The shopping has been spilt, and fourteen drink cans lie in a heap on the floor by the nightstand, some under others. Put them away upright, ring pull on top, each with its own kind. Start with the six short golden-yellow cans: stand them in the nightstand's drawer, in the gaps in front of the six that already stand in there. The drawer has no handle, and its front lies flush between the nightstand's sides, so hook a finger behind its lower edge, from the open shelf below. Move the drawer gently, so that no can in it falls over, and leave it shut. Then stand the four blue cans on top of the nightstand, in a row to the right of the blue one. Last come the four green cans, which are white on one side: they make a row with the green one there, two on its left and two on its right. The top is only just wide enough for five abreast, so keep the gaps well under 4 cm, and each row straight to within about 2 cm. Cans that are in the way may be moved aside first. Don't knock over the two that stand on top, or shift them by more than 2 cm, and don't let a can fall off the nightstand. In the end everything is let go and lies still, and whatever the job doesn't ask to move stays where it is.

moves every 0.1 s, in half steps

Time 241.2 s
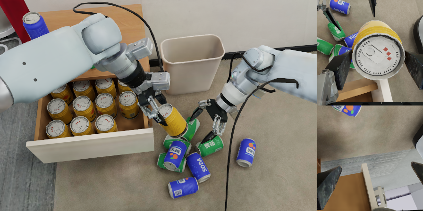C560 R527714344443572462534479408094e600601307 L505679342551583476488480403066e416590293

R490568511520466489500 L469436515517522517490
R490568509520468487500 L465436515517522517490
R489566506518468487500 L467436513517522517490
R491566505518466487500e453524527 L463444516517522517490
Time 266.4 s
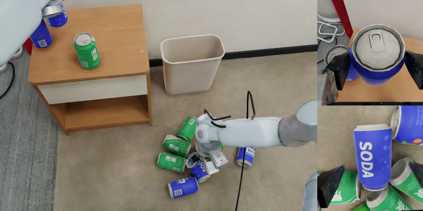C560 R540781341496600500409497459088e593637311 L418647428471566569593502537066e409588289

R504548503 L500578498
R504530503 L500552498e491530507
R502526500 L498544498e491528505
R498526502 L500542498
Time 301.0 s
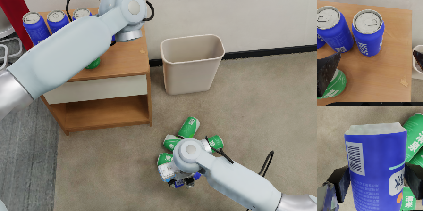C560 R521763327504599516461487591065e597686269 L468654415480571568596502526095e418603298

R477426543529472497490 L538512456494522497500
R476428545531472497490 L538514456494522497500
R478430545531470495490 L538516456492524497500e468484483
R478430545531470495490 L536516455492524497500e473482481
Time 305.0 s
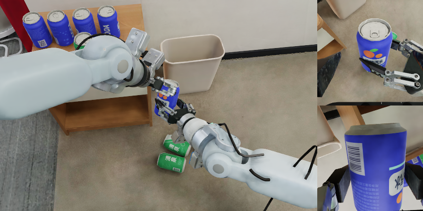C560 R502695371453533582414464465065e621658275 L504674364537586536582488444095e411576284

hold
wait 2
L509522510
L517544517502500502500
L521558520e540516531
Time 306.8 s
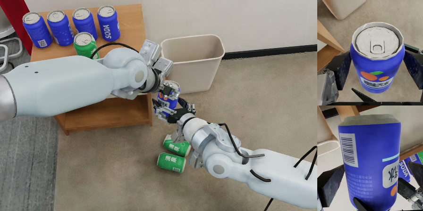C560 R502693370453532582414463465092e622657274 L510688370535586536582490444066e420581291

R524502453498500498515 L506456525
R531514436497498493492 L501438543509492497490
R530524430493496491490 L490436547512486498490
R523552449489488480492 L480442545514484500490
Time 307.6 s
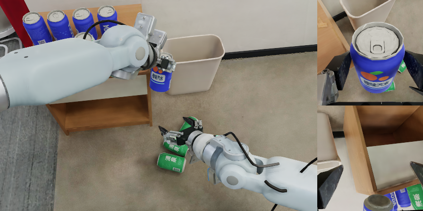C560 R507708354449552568415482451091e628650270 L504670385527581553592496460066e421575288

R513578494489480468500 L476442547514482500490
R513580492489480468500e483516517 L476442549514480500490e490506500
R513580492487480466500e478520523 L480442547514482500490e487514504
R513578494487482467500 L480448549514482498490
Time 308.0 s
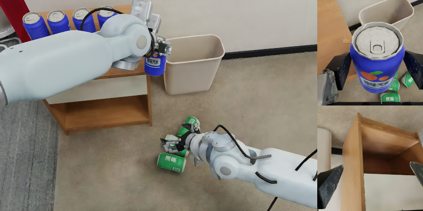C560 R508722352453568556421497438092e624652275 L499660394518576563596500472066e420576288

R513576496489482468500 L475452555516480499490
R513578492489480466500 L472462558516478499490
R512578490487480466500 L474468559516478501490e501534518
R511578492487480467500e462488559 L472478560514478500490e500546524
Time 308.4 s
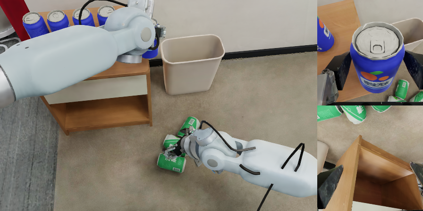C560 R509736349462581544432508427092e617654283 L493654405507569572599503487066e422579291

R513578492489480468500e459480566 L474486561515480496490
R519578495490478464500 L469492564514480498490
R517578493488478464500 L469500564514480500490
R519576495490480464500 L467508564514480502490e522550528
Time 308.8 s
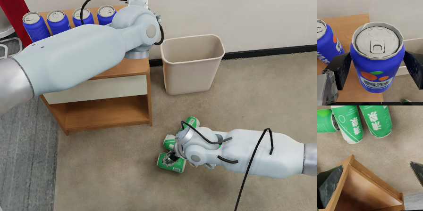C560 R509751346474591532447514416091e607647298 L488654418497561579600504501066e425585295

R525574498492480464500 L467512564514480502490e520558528
R522548500494488477500e439446561 L482508538509488497490
R524542504495490479500e442460547 L487504532508490499490
R524544504496488475500 L481498539510488500490
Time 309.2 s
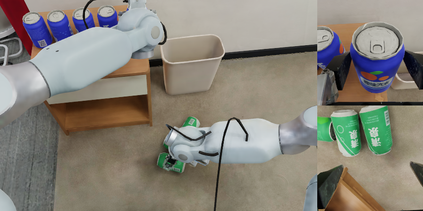C560 R510760345486596525460518410091e594638310 L484656426490556582599503510066e429593299

R519548497494486477500 L479504541508488499490
R518530503496494485500e451472528 L484502526506492501490e504534511
R521524508498496486500e453472525 L486498522506494501490e501534508
R519524507498494486500 L491502519504494499490
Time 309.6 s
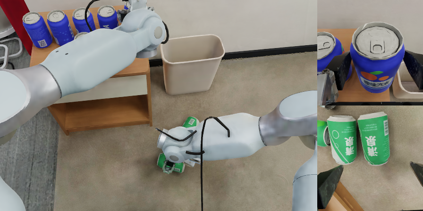C560 R511766344494598521467518407091e583635316 L482658431485553583599503516066e431599301

R518526503498494488500 L489500520504494499490
R517522505498496489500e454478519 L491496519504494501490
R516522501498496489500e446470520 L491496517504494501490
R519516509500496488500 L491496517506496501490e503526505
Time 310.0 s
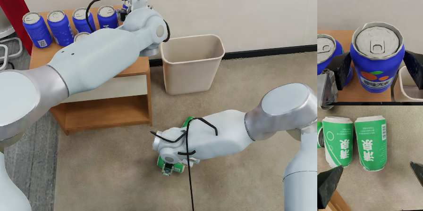C560 R511770343498598519472518406091e574631319 L480658434482552584598503519066e434601302

R521518508500496488500 L489498516506496501490e501530506
R515516505500498490500e456480511 L490502513
R514512502499500494500e464480510 L490496509
R516502511 L499492506
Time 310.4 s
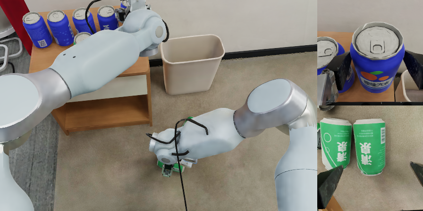C560 R512772343501598518475518405091e568629321 L479659436481551584598502521066e434605303

R518502511 L502492502
R513502506 L502492502
R513504506 L502492502
R509502506 L500492502
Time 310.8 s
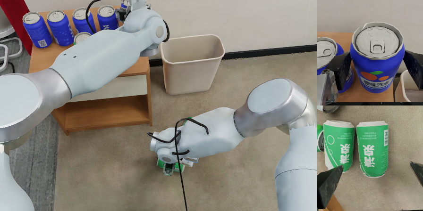C560 R513772344502598518475518405091e568629321 L479659436481551584598502521066e434605303

R506502503 L500494502
R504502501 L500496502
L500496502
hold
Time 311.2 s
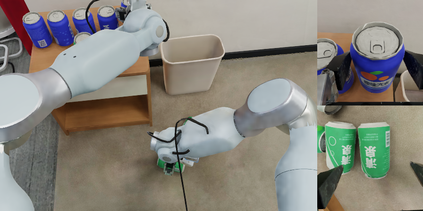C560 R513772344503598518474519405091e567629321 L479659436481550584598502521066e434605303

hold
hold
hold
R502524502500500500493 L500508500
R503548505500500500493 L500516498
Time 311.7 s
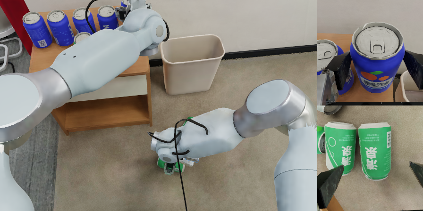C560 R514775345503598519474519405088e566631321 L479659436481550585598502521066e434605303

R505562507500498500494e459526501 L500524498
R505562509e455524501 L502530498
R506554513 L502528498e499530504
R506548511 L500524498e497532504
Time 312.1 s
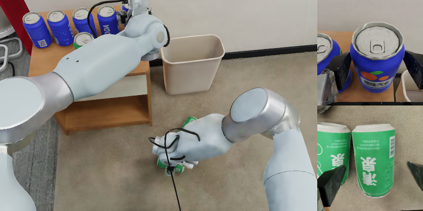C560 R515786346503598519475519405085e560636320 L480662436481549585598503520066e434608303

R501538506 L499522496
R499530506 L494518497
R499526506 L496514499
R499522506 L496512499
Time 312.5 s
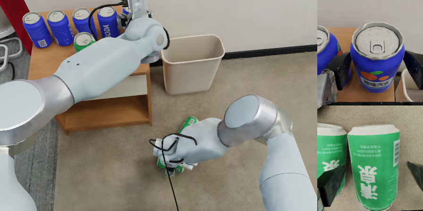C560 R515792347503598519475519405085e558641319 L479665436481550584598502520066e434611303

R499518504 L496512499
R496516501 L498512500e498522502
R496516501 L498512500e498524502
R496512501 L496512497
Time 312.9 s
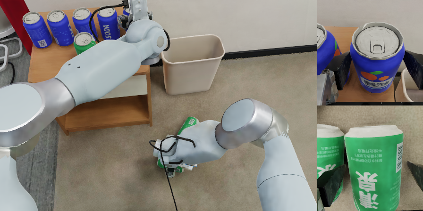C560 R516795348503598519475519405085e557644319 L480666436482550585598502520066e433613303

R498510502500500500460 L496508499500498500514
R498508502500500500460 L498504500500498500514
R496506501500500502460 L498504500500498500512
R496504499500500502460 L501510496
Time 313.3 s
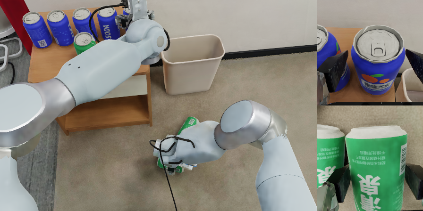C560 R516796348503598519474519405065e556644318 L479666436481549585598502521078e433614303

R496502497500500502460 L501510496
R496502497500498502460 L501510496
R496504497 L501510496
R496504497 L501510496
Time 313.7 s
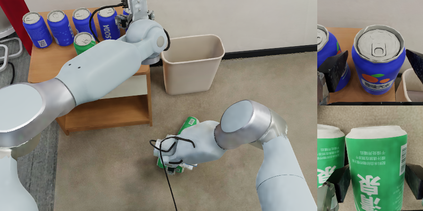C560 R516796348503598519475519405065e556644318 L479666436481549585598502521078e434614303

R496502497 L501508496
R496502497 L500506498
R496504497
R494478497 L503486484
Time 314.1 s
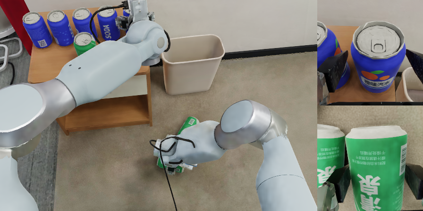C560 R516796348503598518475518405065e557643319 L479667435480550584598503521078e433613303

R495454495 L507468469
R494430499 L513450460
R489420504 L513446458
R486420502 L514452452498504498518
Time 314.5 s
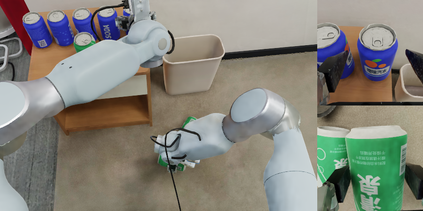C560 R517784347503598518475518405065e561634321 L481659427480550584598502521080e427609302

R484422501501500506490 L513460445497506495518
R479420505500500512490 L510482441491512492513e440496480
R478420509500502514490e519422505 L506506438487518490500e429508474
R472422512498502522490e522422502 L500526439486518488500
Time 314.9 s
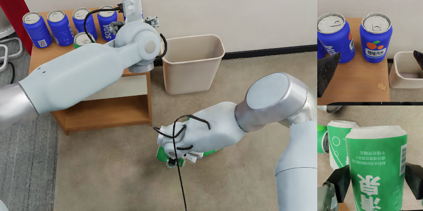C560 R513770347495598517472515405065e567623321 L482657416490557582599498513096e416608297

R471422516498500524490 L504534440486520488500
R477426518497502530490 L506536440484522487500
R466428521496502534490 L502536441484522487500
R462428522496504538490 L499534443486520488500
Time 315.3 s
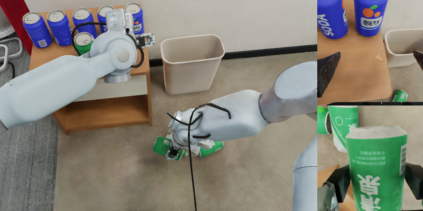C560 R508757350475596514468505405065e578613319 L482664404507565575599490500096e403610291

R458426523495504540490 L500536441484520489500
R462428524495504540490 L500536441484520489500
R461428526495504540490 L499534443486520488500
R459426526497504540490 L497536443484520487500
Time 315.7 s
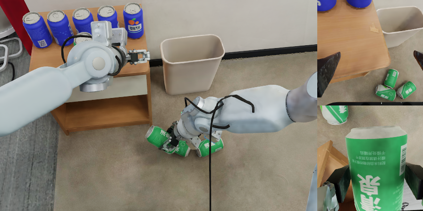C560 R501744353450586510465491407065e590611315 L482672392523572565597481487096e394611284

R461426530498506538490 L498536441484520487500
R461426528498504538490 L497534445486520488500e465490466
R461426528495504540490 L495536442484520487500e469484469
R463428526495506540490 L491536444484520489500
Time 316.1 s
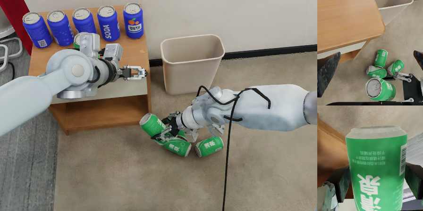C560 R494731357430570510466478408065e598613311 L482679380539576552592469476096e387611278

R465430527495506540490 L491536446486518490500
R466434523496504538490 L492534450486516490500
R472444522497504530490e520530487 L493532454487514492500e488480484
R477452518498504524490e516526490 L493524466491512492500e495468491
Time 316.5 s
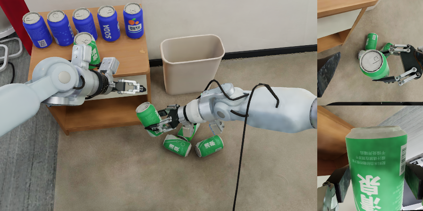C560 R489720360416553510469468411065e603617308 L482685370550577539586460468096e383611274

R482466511499502516490 L490512484496506497500
R484472510500500514490 L490510488496504499500
R484470510500500514490 L494508485494506497500
R484470512502502514490 L494510485494506497500e504470499
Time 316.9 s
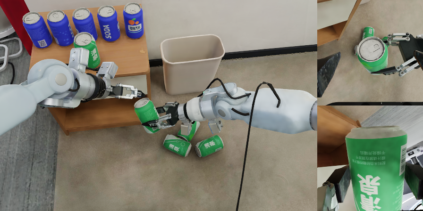C560 R486716362412546510471464411065e604620307 L482687367554577534584457466096e383609273

R486472510502502512490 L492510487496504497500e506462501
R487474506500500510490 L493506491498504500500
R489474508500500510490 L496506489496504497500
R486474510500502512490 L498508489496504497500
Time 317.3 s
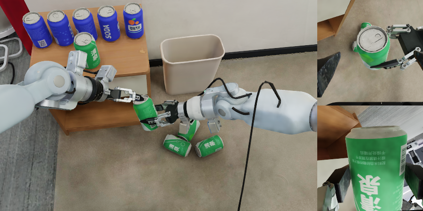C560 R485713363409540511473462412065e604621307 L481689364556577531582454465096e384604273

R489476508500502510490 L496508489496504497500e510468504
R491480505501500506490 L495506493e510466504
R493484505 L494500501
R493486503 L497498504
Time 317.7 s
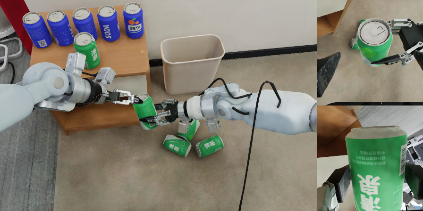C560 R484712363408538511473461412065e604622307 L480690363557577529581453464096e385601274

R493486503
R493486503
R493486503
R494490501
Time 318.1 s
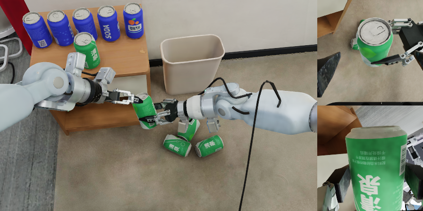C560 R484711363408537511474461412065e604622307 L480690363557577529581453464096e385601274

R496494501
R498496502
R498496500
hold
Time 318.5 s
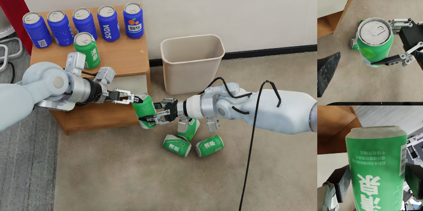C560 R484710363408537511474461412065e604622307 L480690363557577529581453464096e385601274

hold
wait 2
L515518507502500502500
L528536515
L534548514499502504500
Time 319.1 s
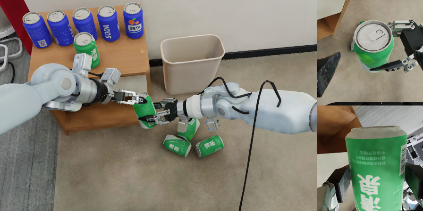C560 R484710363408537511474461412065e604622307 L484694365557577529581454463096e388602277

L528546517e542494539
L522538516500500502488e539486533
L514532510500500502488
L507520507500498500460
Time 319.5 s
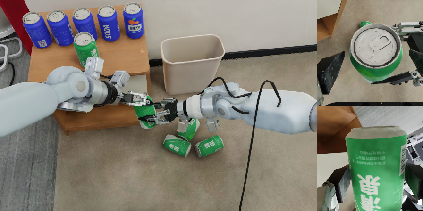C560 R484710363408537511474461412065e604622307 L489700368556578529581456463081e394601283

L506512503500498498460
L502506500500498500460e511488506
L502504498498500500460e511488506
L502504498498500500460
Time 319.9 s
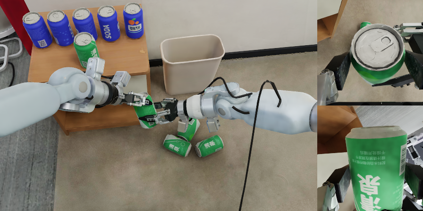C560 R484710364408537511473461412065e604622307 L489701368556577530582455463066e396600284

L503502496498500500460
R500498498500498502538 L503502496
R502498498500498502538 L501502496
R525496494500500500533 L493482507
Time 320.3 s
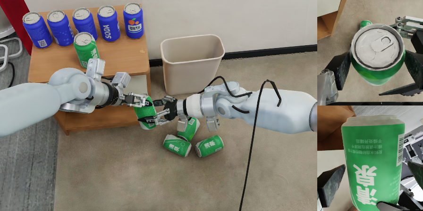C560 R483708363407535510475461411093e605622306 L489702367556578529582455464066e396600284

R555502489498502498515 L484458522
R571508485497504495495 L465442529508498501490e500450486
R574514484495506495493 L449442524512496504490e492442474
R564532494489516492494 L439450514511496508490
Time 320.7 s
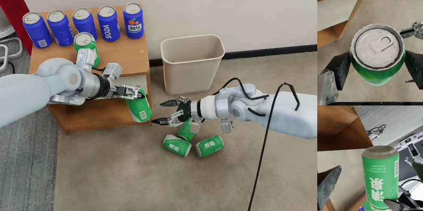C560 R495708362408537514471460413095e612620301 L482693371553578532583459463066e395593281

R554552505482526487500 L440454510511496506490
R541562507478528484500 L442454509511496506490
R537564508480530487500 L440454508511494506490e482458463
R537564510480530487500e512518486 L442452509511496506490e488456464
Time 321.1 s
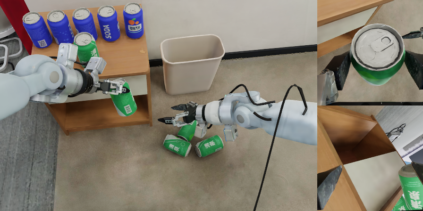C560 R503717366416547527450453427094e615620298 L470686372549578539586465463066e390587274

R538568504478530486500e510520487 L442450509511496508490
R535564508478530486500 L440452510511496508490
R536564506478530486500 L440452508511496506490
R535564508480530487500 L440452506511496506490
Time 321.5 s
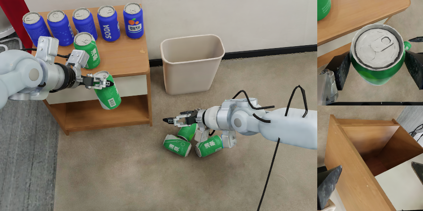C560 R509728370428558538432449447094e615623298 L458678373543578546589472463066e387582266

R534564506480530487500 L442452507511496506490e492466460
R534564506478530486500 L442452509511496506490e496462463
R534564506478528486500 L440452510511496508490
R535564508480528485500 L440452508511496506490
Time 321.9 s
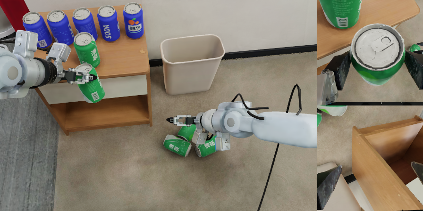C560 R515739373442569543419450471094e613625300 L447670374538577552591479463066e385577259

R541566511480530485500 L440452508511496506490
R539564510480530487500e482530511 L440454508511496506490
R540564513480530487500e480534511 L442452509511496506490e498474465
R538564512480530487500 L442454517513494506490e504472474
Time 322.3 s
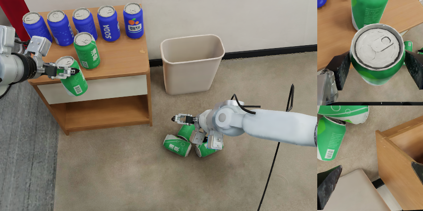C560 R521750376458579544411455496094e608630303 L435663376534574558592486464066e383574253

R538564512480530485500 L441456529515494509490
R540562513480532485500 L452468547514496510490
R540562513480532485500 L460476560515494509490
R538558512482528487500 L475488565511496508490
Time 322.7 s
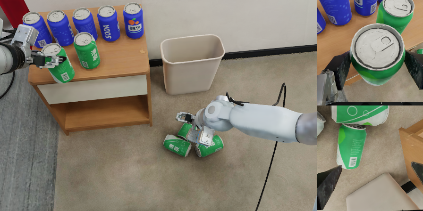C560 R527760379475588540409464522094e601634307 L427659384527571565594495467066e384573254

R535550512486522490500 L484494558509496506490
R533544509487520490500 L492494549510498504490
R524530502491512492500 L493494529506498503490
R520524499493508495500 L494494525504498503490
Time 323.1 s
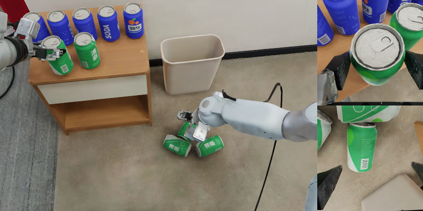C560 R530766382483592536411470534094e595638310 L425660391524570568595498468066e387574259

R524526500493510495500 L495492528506498503490
R520528499493510493500 L495492528506498503490
R519524497495508495500 L496492524
R517520497495506495500e492518499 L496490522
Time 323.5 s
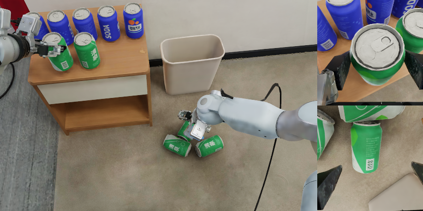C560 R532769383487593534413473541094e593640311 L425660395523569569595501468066e388574262

R521522497493506495500 L496490522506498501490
R514522498495506495500 L498490522506498501490
R516520499495506495500 L499492520
R515516494496504497500 L498490514
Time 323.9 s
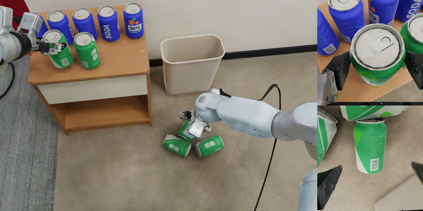C560 R533771384490594532414476545094e591642311 L424660398521568570595502469066e389575264

R513512494 L499490508
R513510492 L501490506
R511510492 L501490506
R511510492 L501488506
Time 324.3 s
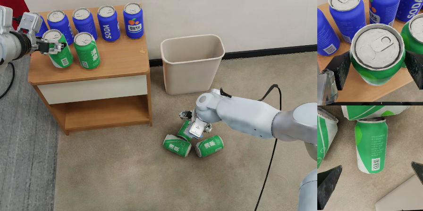C560 R534771383490594532414476545094e591642311 L424660398521568570595502469066e389575264

R509508493 L501488506
R507506497 L501490504
R504504499 L500492502
L500496502
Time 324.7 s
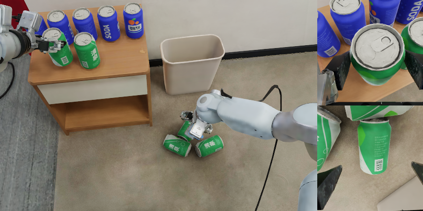C560 R535772383491595531414477545094e591642311 L424659399522567571595502469066e389575264

hold
hold
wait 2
R497522508500504500494 L502508500
R495546515500506500494 L506516501
